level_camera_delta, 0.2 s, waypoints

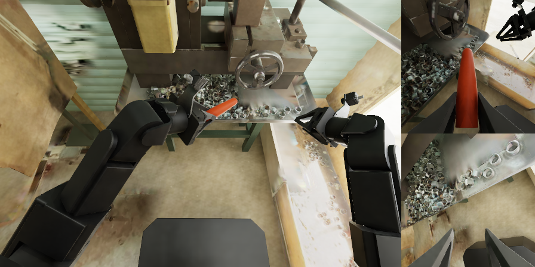R 313 447 297, -31 72 62, 77 58 -28, 41. L 22 351 256, 71 52 48, 58 -5 -81, 25. Base. Camera 586, 1 86 50, 100 -1 0

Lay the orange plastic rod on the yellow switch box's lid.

R505504502500497497501 L490489502500500499484 B500500500
